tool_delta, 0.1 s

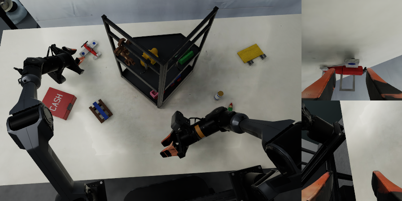R 44 774 78, -80 49 -36, 13 72 68, 58. L -326 831 483, 34 69 64, -74 -23 63, 43. Camera 874, -1 95 31, 100 1 0

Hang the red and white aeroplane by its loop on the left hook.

R500500500500500500501 L497502516498500501495
